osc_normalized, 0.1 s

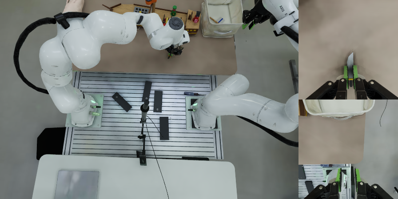R 349 -520 282, 0 1 -100, 0 -100 -1, 29. L 334 -168 15, 14 -9 -99, -51 -86 0, 11. Camera -240 -26 1003, 25 0 -97, 3 -100 1

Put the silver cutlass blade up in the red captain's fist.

[0.000, 0.000, 0.000, 0.000, 0.000, 0.000, 0.35, -0.001, 0.003, 0.012, 0.000, 0.000, 0.000, 1.00]
